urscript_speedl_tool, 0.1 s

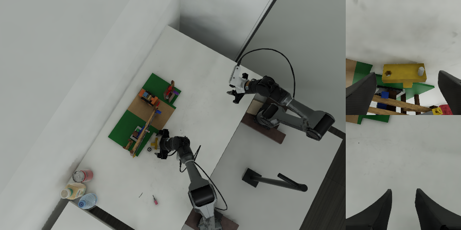R 277 1280 337, -43 89 17, 38 0 93, 30. L -74 1408 88, -50 87 3, -8 -1 -100, 83. Camera 1440, 0 99 17, 100 0 0

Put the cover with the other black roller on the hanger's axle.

speedl(in_tool([0.000, 0.000, 0.000, 0.00, 0.00, 0.00]), a=5) # right
rq_move(168) # right
speedl(in_tool([0.004, -0.005, 0.026, 0.03, -0.01, 0.00]), a=5) # left
rq_move(12) # left
